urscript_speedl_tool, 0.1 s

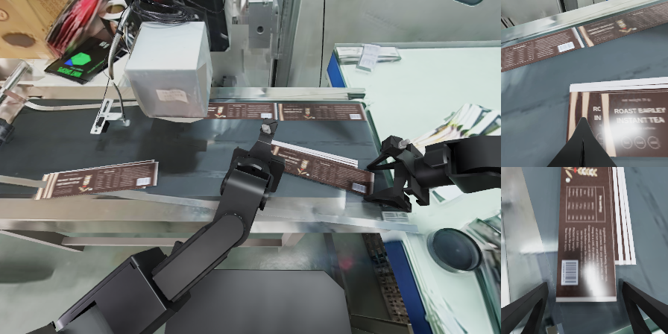R 261 430 211, -54 82 20, 33 -1 95, 76. L 29 429 281, 22 57 79, 94 9 -33, 0. Base. Camera 445, 0 86 50, 100 0 0

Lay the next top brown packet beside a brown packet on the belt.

speedl(in_tool([0.000, 0.000, 0.000, 0.00, 0.00, 0.00]), a=5) # right
rq_move(81) # right
speedl(in_tool([0.005, 0.002, 0.003, 0.00, 0.00, 0.00]), a=5) # left
rq_move(255) # left
set_base([0.000, 0.000, 0.00])
